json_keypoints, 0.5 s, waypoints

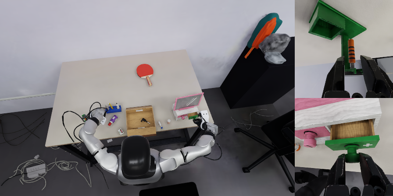R 291 -382 69, 68 27 -68, 17 -96 -21, 20. L 344 346 74, 20 62 -76, -95 31 1, 23. Camera -134 -40 1051, 54 -2 -84, -5 -100 -1
{"right": {"points": [209.7, -414.4, 151.4, 287.8, -363.0, 73.6, 294.7, -401.8, 65.2]}, "left": {"points": [320.2, 272.2, 165.2, 323.5, 353.2, 74.1, 364.6, 339.7, 73.8]}}

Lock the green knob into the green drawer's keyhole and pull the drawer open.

{"right": {"points": [182.7, -418.2, 151.3, 262.1, -377.6, 70.5, 265.5, -396.9, 66.6]}, "left": {"points": [320.2, 272.1, 165.2, 323.2, 353.3, 74.2, 365.2, 339.4, 73.9]}}
